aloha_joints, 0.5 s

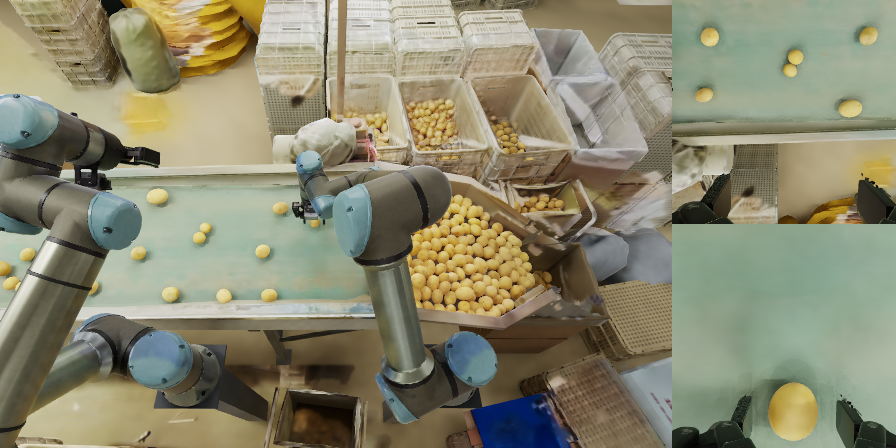R joints 114 -52 99 -138 -91 24, 525 29 27, 0 0 -100, 0 100 0, 62. L joints 72 -127 112 -105 -81 -14, 374 399 508, 51 0 -86, 2 100 1, 88. Camera -177 -37 1145, 52 -1 -85, 0 -100 1
[1.256, -2.224, 1.960, -1.825, -1.422, -0.245, 1.00, 1.981, -0.901, 1.726, -2.403, -1.583, 0.418, 0.71]

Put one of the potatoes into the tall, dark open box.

[1.256, -2.224, 1.961, -1.825, -1.422, -0.245, 1.00, 1.981, -0.891, 1.729, -2.416, -1.583, 0.417, 0.71]
